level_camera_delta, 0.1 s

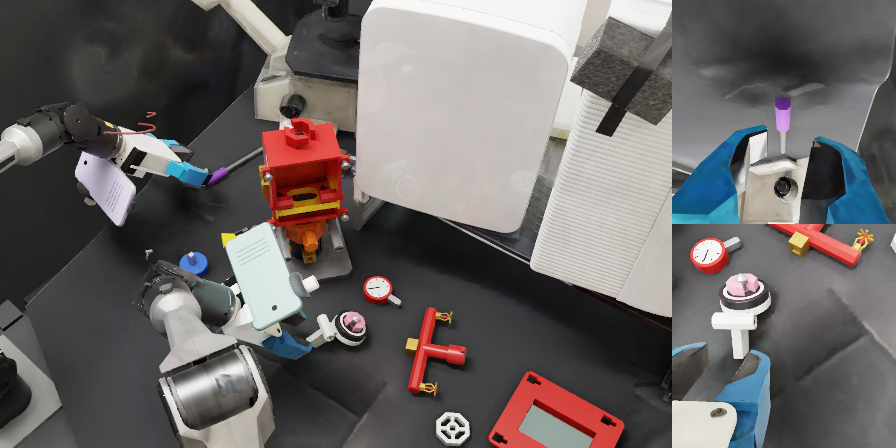R -57 1073 646, 59 77 24, 35 3 -94, 38. L -249 1062 989, 44 79 42, -68 0 73, 37. Camera 1119, 0 78 63, 100 0 0

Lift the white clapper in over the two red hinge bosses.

R500501499500500500499 L500500500500500500499
